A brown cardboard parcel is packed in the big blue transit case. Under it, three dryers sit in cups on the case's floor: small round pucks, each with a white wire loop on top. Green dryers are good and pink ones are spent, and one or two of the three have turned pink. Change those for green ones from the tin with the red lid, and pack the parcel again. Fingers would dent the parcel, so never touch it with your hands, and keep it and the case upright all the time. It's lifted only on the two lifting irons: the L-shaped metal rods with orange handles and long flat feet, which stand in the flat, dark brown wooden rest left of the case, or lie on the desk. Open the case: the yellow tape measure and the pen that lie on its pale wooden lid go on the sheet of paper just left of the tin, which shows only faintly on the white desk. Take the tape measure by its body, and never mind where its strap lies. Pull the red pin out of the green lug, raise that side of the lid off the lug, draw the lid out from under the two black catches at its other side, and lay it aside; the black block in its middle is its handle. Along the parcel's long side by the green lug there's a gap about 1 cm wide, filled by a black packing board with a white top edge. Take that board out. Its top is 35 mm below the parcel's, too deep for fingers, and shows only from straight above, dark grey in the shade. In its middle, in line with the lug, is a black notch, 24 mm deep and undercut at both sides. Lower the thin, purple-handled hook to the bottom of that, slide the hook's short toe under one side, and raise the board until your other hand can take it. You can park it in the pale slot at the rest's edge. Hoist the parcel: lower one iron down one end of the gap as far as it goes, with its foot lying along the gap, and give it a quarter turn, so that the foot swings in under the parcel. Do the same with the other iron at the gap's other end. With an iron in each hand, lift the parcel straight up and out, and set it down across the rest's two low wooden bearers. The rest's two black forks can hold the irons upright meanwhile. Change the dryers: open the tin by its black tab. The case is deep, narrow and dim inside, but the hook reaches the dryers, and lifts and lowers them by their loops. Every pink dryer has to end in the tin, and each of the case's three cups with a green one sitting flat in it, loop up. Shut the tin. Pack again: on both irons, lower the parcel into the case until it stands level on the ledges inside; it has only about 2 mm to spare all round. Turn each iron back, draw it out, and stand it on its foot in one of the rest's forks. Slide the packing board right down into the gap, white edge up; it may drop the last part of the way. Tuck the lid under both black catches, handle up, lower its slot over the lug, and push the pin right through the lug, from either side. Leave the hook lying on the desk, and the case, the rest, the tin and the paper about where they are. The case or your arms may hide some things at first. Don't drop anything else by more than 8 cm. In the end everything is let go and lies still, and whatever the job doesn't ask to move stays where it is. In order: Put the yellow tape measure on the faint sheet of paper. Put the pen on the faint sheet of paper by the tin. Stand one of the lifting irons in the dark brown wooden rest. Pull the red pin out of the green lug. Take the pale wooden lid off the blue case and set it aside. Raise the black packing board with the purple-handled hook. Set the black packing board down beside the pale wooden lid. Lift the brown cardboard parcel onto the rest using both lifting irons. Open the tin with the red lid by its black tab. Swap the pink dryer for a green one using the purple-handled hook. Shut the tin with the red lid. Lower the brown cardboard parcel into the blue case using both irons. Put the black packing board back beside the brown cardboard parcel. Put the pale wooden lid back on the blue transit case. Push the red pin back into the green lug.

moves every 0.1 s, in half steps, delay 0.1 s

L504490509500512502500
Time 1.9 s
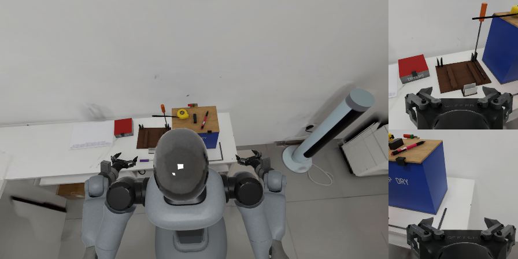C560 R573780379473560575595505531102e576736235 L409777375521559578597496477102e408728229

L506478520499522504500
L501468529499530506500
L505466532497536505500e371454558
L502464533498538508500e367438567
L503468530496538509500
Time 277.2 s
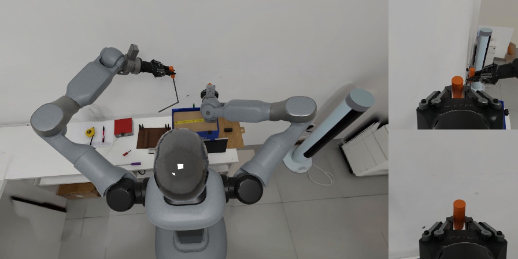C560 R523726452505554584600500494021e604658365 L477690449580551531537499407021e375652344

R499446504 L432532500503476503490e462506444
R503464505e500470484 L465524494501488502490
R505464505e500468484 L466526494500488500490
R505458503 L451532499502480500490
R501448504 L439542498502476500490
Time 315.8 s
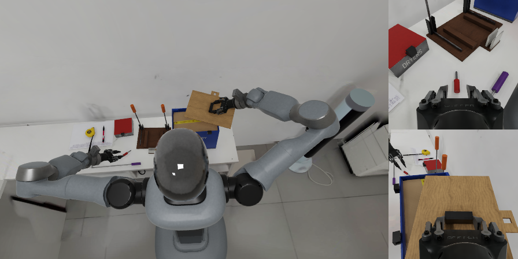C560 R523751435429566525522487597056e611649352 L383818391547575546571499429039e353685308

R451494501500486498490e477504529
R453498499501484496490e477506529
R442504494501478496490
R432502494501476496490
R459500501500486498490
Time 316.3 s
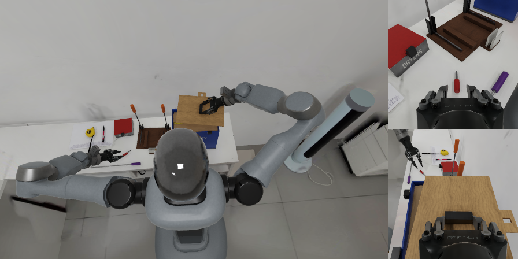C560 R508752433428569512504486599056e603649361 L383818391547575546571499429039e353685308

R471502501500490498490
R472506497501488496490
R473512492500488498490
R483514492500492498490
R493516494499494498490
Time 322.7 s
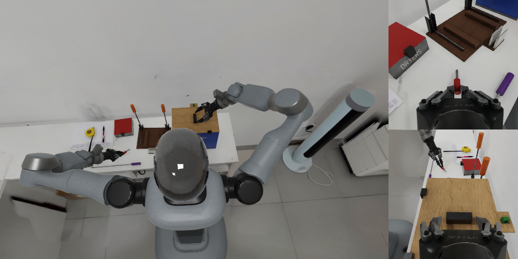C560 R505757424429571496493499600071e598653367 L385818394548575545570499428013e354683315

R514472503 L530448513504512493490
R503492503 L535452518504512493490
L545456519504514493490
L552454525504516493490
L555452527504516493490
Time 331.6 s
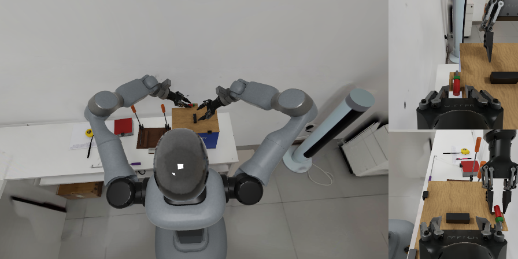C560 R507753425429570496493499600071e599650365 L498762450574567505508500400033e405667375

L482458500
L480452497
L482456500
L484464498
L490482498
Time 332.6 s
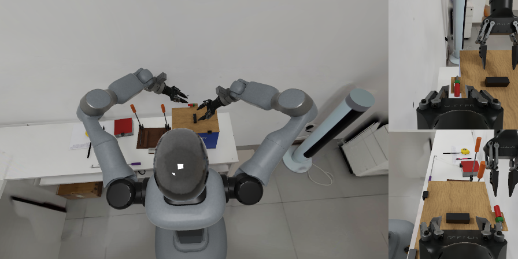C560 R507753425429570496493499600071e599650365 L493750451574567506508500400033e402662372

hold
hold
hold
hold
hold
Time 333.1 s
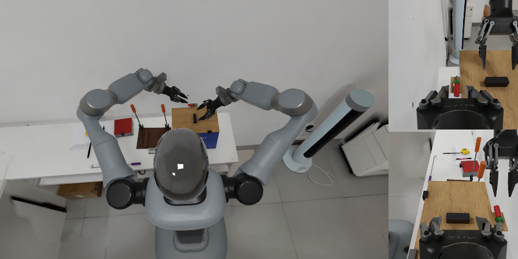C560 R507753425429570496493499600071e599650365 L493750450574567506508500400033e402662372

hold
hold
hold
hold
hold
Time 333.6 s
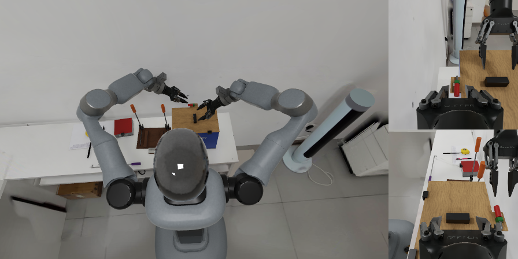C560 R507753425429570496493499600071e599650365 L493750450574567506508500400033e402662372

done
